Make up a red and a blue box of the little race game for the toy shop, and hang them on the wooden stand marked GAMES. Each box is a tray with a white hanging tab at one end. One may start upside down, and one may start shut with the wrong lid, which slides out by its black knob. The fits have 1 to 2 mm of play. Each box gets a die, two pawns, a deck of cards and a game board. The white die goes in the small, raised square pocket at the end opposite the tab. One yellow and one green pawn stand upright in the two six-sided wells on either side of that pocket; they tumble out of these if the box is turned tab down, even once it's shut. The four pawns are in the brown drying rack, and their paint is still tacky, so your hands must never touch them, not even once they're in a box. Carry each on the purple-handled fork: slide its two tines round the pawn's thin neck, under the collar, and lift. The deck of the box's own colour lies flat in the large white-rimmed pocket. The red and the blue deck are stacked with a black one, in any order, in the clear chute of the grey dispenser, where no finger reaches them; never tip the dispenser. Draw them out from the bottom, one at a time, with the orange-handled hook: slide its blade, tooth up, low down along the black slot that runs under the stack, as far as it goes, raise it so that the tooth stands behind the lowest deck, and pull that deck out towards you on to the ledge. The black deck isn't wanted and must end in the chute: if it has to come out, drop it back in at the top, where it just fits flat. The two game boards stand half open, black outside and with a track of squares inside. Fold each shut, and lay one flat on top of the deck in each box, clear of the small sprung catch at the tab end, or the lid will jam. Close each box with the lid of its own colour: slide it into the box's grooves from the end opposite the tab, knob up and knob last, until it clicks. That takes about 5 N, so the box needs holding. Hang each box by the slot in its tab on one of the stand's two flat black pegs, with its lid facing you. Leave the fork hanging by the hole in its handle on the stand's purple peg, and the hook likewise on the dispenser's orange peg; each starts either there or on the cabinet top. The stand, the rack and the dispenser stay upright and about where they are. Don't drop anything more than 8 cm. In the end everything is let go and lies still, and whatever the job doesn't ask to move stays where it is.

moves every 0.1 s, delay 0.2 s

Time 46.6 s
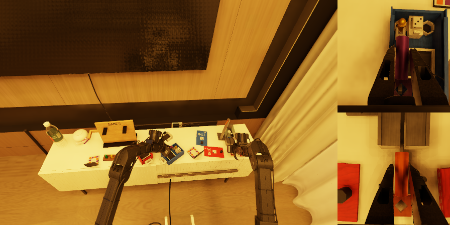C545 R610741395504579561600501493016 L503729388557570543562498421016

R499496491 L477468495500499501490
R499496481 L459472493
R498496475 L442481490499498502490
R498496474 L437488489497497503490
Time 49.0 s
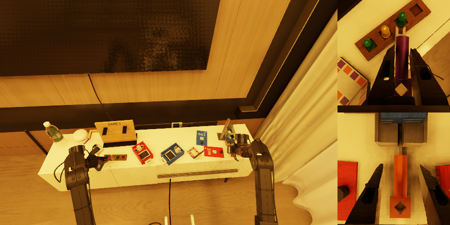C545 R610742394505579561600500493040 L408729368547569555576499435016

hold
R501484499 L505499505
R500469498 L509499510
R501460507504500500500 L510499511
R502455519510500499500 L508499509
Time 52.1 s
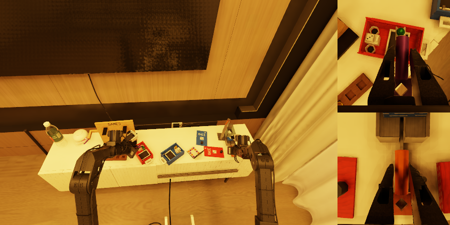C545 R610743393504578562600500494016 L458710377550570551571501429016

R498490490 L559499502500505499490
R498487493500499501490 L559500502499505498490
R499490496 L559502502499504499490
R500494499 L558504503500504499490
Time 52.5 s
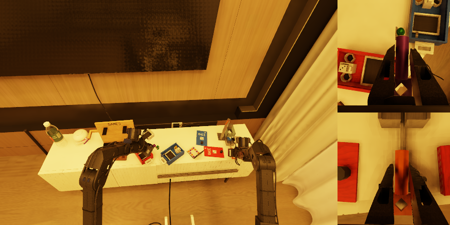C545 R610741388504579561600500493016 L480710379553570548567500426016

R500497496 L557505502500504499490
R499498491501500499490 L554507502500504499490
R499497489 L545506501500503499490
R499497488 L535506501
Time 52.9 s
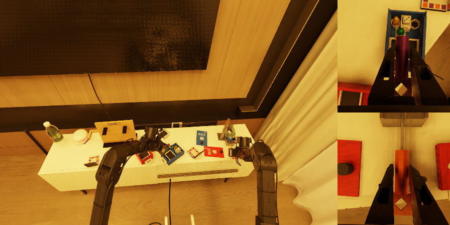C545 R610740387503579561600501494016 L501712381555570545564499423016

R499497488 L522507499500501499490
R499498488 L514508497
R499498488 L506505498
R499497488 L503502499
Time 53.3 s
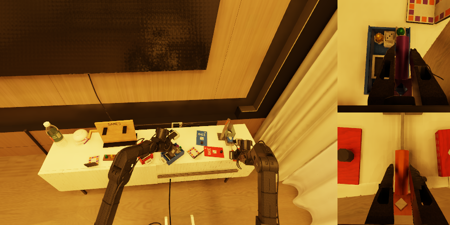C545 R609740382504579562600500493016 L513716381557570543562498422016

R499498487 L501500499
R499498487
R499498492
R500497497
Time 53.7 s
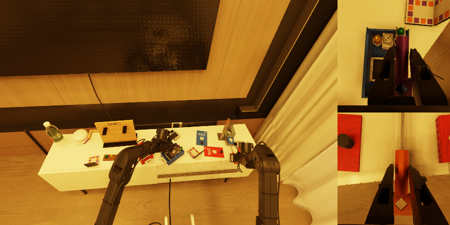C545 R609740378504579562600500493016 L514716381557570543562498421016

R500497500
R501497501
R500498501
R500498501
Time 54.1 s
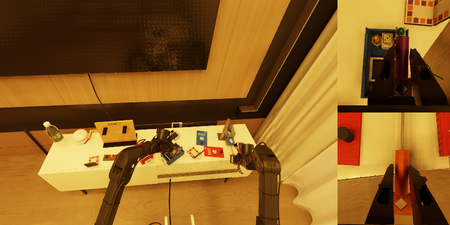C545 R609740376504579561600500493016 L514716381557570543562498421016

R500498500
hold
hold
hold
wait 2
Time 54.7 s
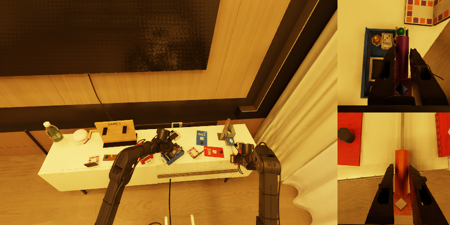C545 R609739376504578562600500494016 L514716381557570543562498421016

R500504500494500501490 L499507500
R499507501488500501490 L497514501500501501490
R501505513493501500490 L497516500
R502503525 L497515500
R503505528501501500490 L499512499
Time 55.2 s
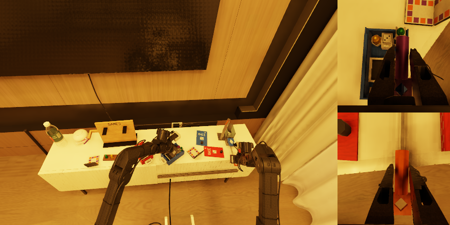C545 R609740376504584555600500493016 L514718381557569544562498421016

R504508527501501500490 L499509499
R503508525502501500490 L499507500
R502508521502501500490 L499507501
R502508518503501499490 L499506501
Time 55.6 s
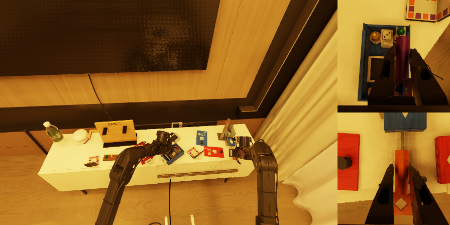C545 R610740386504582557600500493016 L514721380557570543562498421016

R502507517504500499490 L499505500
R502506510 L499503500
R501504504 L499502500
R500503501 L499502500
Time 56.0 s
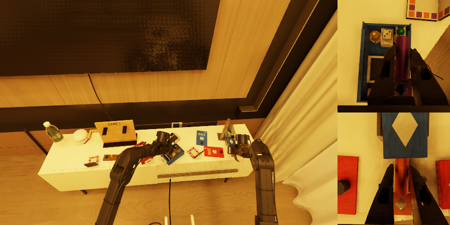C545 R610742393504580560600500493016 L514722380557570543562498421016

R499502501 L499502500
L499502500
hold
hold
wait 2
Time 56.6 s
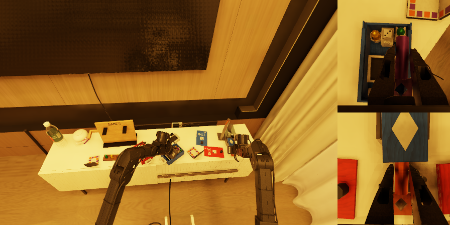C545 R610742394504579561600500493016 L514723381557570543562498421016

hold
R501500500500501500526 L500502500
R501500499500501500526 L500503500
R500500499500500500520 L500504500
L500504499
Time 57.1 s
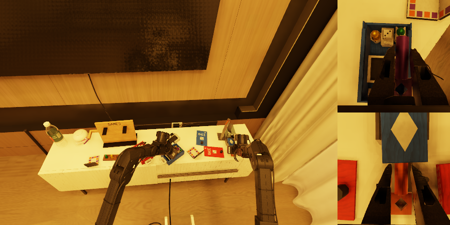C545 R611742394505579561600500492028 L514723381557570543562499421016

R499484499500499501500 L500504499
R500469499 L500504500
R501460508504499500500 L500505500
R504455520510500499500 L500505500
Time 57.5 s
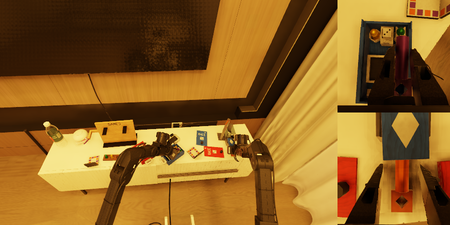C545 R610742392504581559600501493040 L514724380557570543561498421016

R503469518510500499523 L500506500
R503483514507500499523 L500506500
R502494507504500500513 L500504500
R501500502
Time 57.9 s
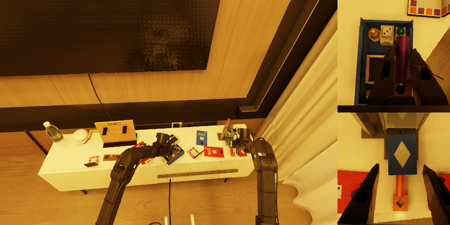C545 R610728398504574567600500494055 L514726381557570543562499421016

R501502499
R501501499
hold
hold
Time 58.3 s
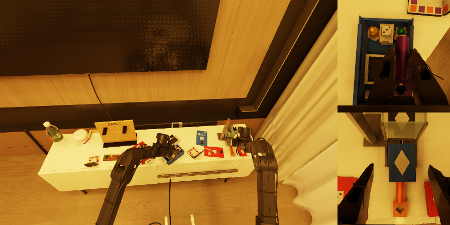C545 R610726400504572569600501494062 L514727380557570543561498421015

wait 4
R502509504499498499500 L500502499
R503518510499496499500 L500505499
R502521511499496500500 L500505499
R500520509 L500503500
R500515509 L495499497
R501512510 L490497495
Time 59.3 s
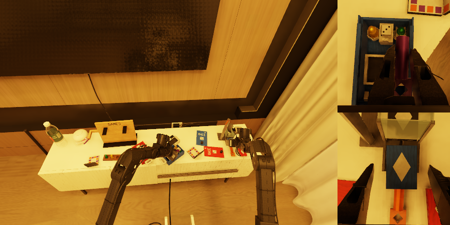C545 R611732402501573568600501497062 L514728380557570543561498421015

R501506507 L488494494
R500503503 L489490495
R499500502500500499464 L491478495
R498499502500500499464 L492468496500499500490
